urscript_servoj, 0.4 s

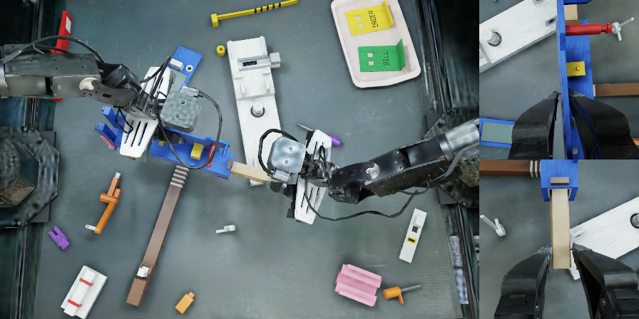R joints 16 -2 39 -61 26 85, -39 -50 100, 21 66 -72, 95 -31 0, 18. L joints 12 -12 35 -21 42 43, 31 106 142, -15 -47 -87, -95 32 -1, 5. Camera -199 8 874, 24 0 -97, -4 -100 -1
servoj([0.2820, -0.0262, 0.6811, -1.0604, 0.4590, 1.4769]) # right
rq_move(179) # right
servoj([0.2179, -0.2097, 0.6074, -0.3676, 0.7391, 0.7562]) # left
rq_move(236) # left

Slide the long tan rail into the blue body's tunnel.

servoj([0.2359, 0.0216, 0.6054, -1.0236, 0.4349, 1.4148]) # right
rq_move(255) # right
servoj([0.2176, -0.2097, 0.6074, -0.3666, 0.7396, 0.7562]) # left
rq_move(255) # left
